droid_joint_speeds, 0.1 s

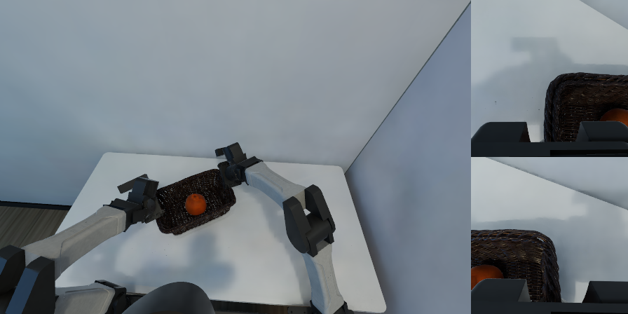R joints 34 127 102 -30 -5 10, 427 13 80, 43 40 -81, 48 -86 -17, 16. L joints -13 77 40 -21 -17 -41, 290 259 80, 55 17 -81, 49 -86 15, 14. Camera -52 -34 834, 65 2 -76, 5 -100 2

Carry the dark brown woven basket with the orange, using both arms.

[0.01, -0.02, 0.02, -0.04, 0.00, 0.01, 1.00, 0.00, 0.01, 0.01, -0.01, 0.00, -0.01, 1.00]
